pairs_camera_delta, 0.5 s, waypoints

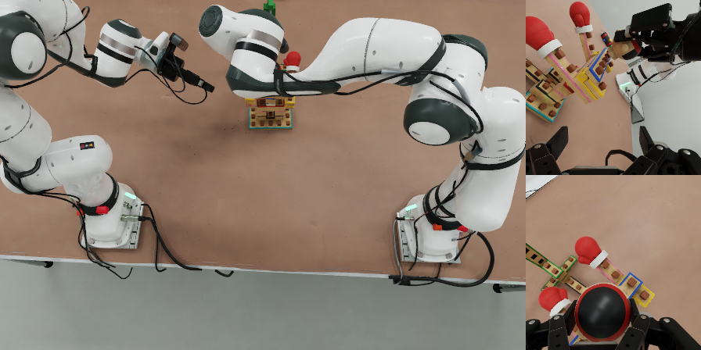R 28 -312 1050, 41 4 91, 58 76 -30, 66. L -158 -269 1086, 88 45 14, 5 21 -98, 89. Camera 1138, -1 -36 -93

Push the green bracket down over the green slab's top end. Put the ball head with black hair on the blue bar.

R: position x=-3 y=+0 z=+2 rotation rx=-0.3 ry=+0.6 rz=-0.6 grip=-40 | L: position x=+1 y=+0 z=+0 rotation rx=+0.0 ry=+0.1 rz=+0.1 grip=-1
